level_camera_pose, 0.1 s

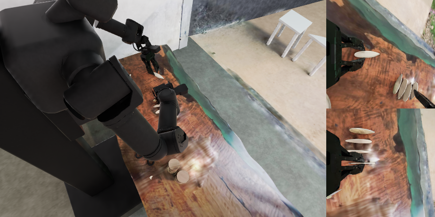R 42 934 592, 17 98 7, 37 0 -93, 4. L -55 948 951, 33 91 -26, -61 0 -79, 29. Camera 960, 0 83 56, 100 0 0
R510733398517598507537500407004 L486737488533591474439500421029

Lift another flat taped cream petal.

R510733398517598507537500407000 L486737488533591474439500421021
